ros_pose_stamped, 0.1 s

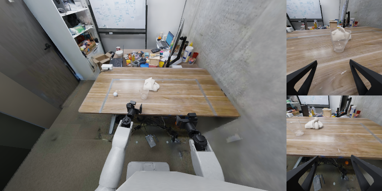R 453 -243 101, 93 2 -37, 3 -100 2, 89. L 587 125 62, 93 -27 -23, -28 -96 0, 89. Camera 159 58 715, 63 1 -78, 1 -100 0
right_pose: {position: {x: 0.4530, y: -0.2433, z: 0.1011}, orientation: {x: -0.827, y: -0.016, z: -0.562, w: 0.001}}
right_gripper: {position: 0.0888}
left_pose: {position: {x: 0.5867, y: 0.1252, z: 0.0621}, orientation: {x: 0.776, y: -0.110, z: 0.615, w: 0.088}}
left_gripper: {position: 0.0889}

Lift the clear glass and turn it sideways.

left_pose: {position: {x: 0.6006, y: 0.1155, z: 0.0633}, orientation: {x: 0.771, y: -0.117, z: 0.619, w: 0.093}}
